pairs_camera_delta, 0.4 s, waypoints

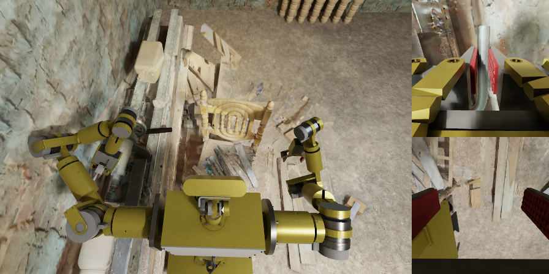R 472 130 1271, 3 53 85, 100 3 -5, 83. L -477 162 1020, -54 53 65, -83 -46 -32, 11. Camera 1445, -1 -52 -86

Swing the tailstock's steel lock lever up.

R: position x=+0 y=+0 z=+0 rotation rx=+0.1 ry=+0.0 rz=-0.1 | L: position x=+12 y=-28 z=-17 rotation rx=-1.4 ry=+6.4 rz=+8.5 grip=-5
